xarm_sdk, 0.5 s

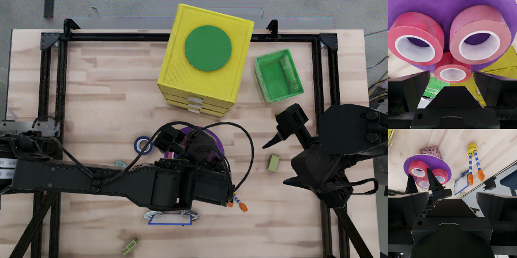R -34 -177 265, -29 53 -80, -87 -49 -1, 78. L 3 -24 132, 41 -31 -86, 58 82 -2, 72. Camera 1 3 699, 8 -2 -100, 0 -100 2
right.set_servo_cartesian([-34.4, -177.4, 265.0, -179.1, 36.9, -59.9])
right.set_gripper_position(843)
left.set_servo_cartesian([3.3, -23.8, 132.1, -178.8, 31.1, 145.2])
left.set_gripper_position(772)

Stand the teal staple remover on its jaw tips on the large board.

right.set_gripper_position(850)
left.set_servo_cartesian([-8.2, -15.2, 160.8, -178.6, 31.2, 145.7])
left.set_gripper_position(778)
